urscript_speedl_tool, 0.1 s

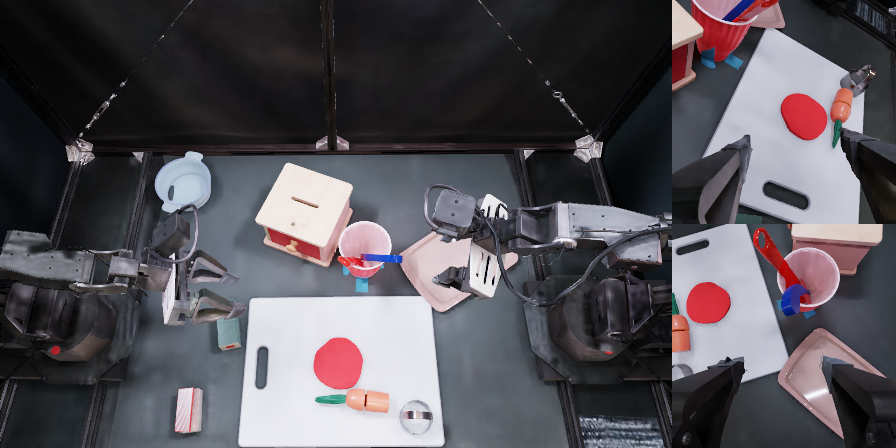R 160 715 294, -49 86 14, 29 2 96, 60. L -174 739 245, 88 48 3, 28 -45 -85, 60. Camera 937, -1 89 45, 100 2 0

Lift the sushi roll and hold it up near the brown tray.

speedl(in_tool([-0.013, -0.044, -0.018, 0.19, -0.23, 0.68]), a=5) # right
rq_move(0) # right
speedl(in_tool([-0.064, -0.021, 0.038, 0.32, -0.42, -0.52]), a=5) # left
rq_move(0) # left
